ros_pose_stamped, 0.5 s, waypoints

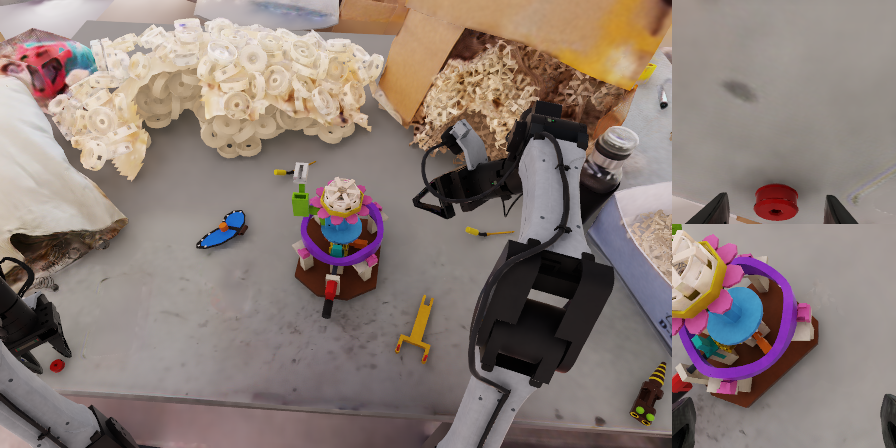R 459 -210 208, 30 66 -69, 73 -63 -28, 93. L 151 438 21, -23 -20 -95, 67 -74 0, 46. Camera -48 -95 761, 60 7 -80, 12 -99 0
right_pose: {position: {x: 0.4586, y: -0.2097, z: 0.2082}, orientation: {x: -0.856, y: -0.334, z: -0.283, w: 0.276}}
right_gripper: {position: 0.0927}
left_pose: {position: {x: 0.1513, y: 0.4384, z: 0.0211}, orientation: {x: 0.923, y: 0.353, z: -0.145, w: 0.055}}
left_gripper: {position: 0.0464}

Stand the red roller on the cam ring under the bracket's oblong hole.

right_gripper: {position: 0.0930}
left_pose: {position: {x: 0.1515, y: 0.4384, z: 0.0189}, orientation: {x: 0.922, y: 0.352, z: -0.148, w: 0.057}}
left_gripper: {position: 0.0460}
